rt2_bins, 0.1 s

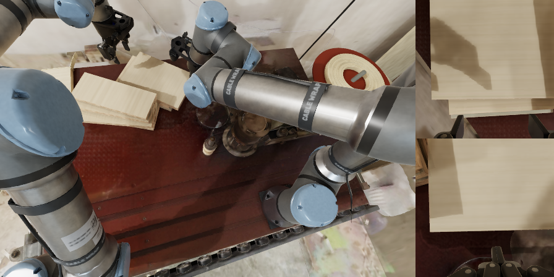R 520 -124 114, 7 10 -99, 80 -60 0, 0. L 702 122 108, -8 -10 -99, -80 59 0, 74. Camera 83 -1 748, 30 -19 -93, -24 -96 12

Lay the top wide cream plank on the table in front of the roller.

0 128 128 123 128 128 128 254 128 128 123 128 128 128 62
